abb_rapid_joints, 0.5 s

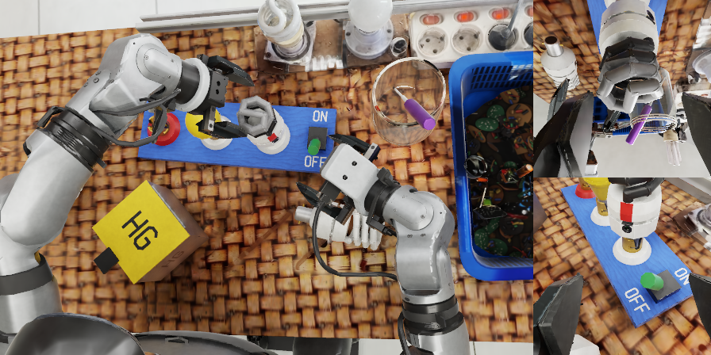R joints -10 -40 -8 -21 23 36 57, 279 -131 101, 47 76 -45, 85 -53 -1, 73. L joints -125 24 -127 40 92 -15 65, 341 -37 164, -4 -49 -87, 100 -10 0, 62. Camera 145 -202 853, 15 19 -97, 4 -98 -18
T_ROB_R: MoveAbsJ [-9.8,-40.4,-8.3,-20.7,22.5,35.9,57.0], vmax, fine, tool0;
T_ROB_R: g_MoveTo 73.1;
T_ROB_L: MoveAbsJ [-125.4,24.2,-127.3,39.6,92.4,-14.6,65.3], vmax, fine, tool0;
T_ROB_L: g_MoveTo 62.1;

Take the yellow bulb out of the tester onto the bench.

T_ROB_R: g_MoveTo 71.7;
T_ROB_L: MoveAbsJ [-132.1,32.7,-129.0,24.2,84.8,-29.4,52.6], vmax, fine, tool0;
T_ROB_L: g_MoveTo 63.1;
